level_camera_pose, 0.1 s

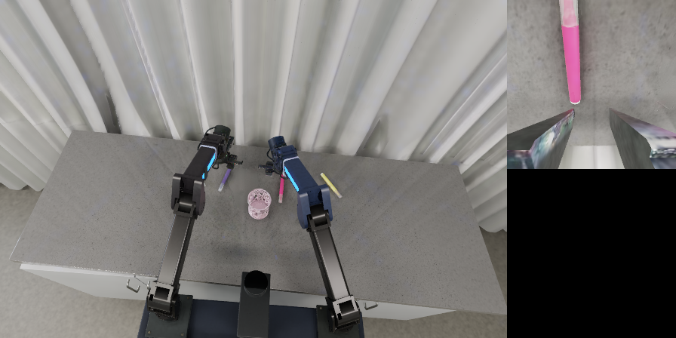R 128 1072 636, 3 96 28, -99 0 10, 37. L -100 1068 680, 8 96 27, -95 -1 32, 37. Camera 1125, 2 85 52, 100 -2 0
R532768409503596528401500510037 L475767420508596527405499532037

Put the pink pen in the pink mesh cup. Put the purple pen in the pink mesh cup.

R533770408503597526401500511037 L475769419509596525405500532037
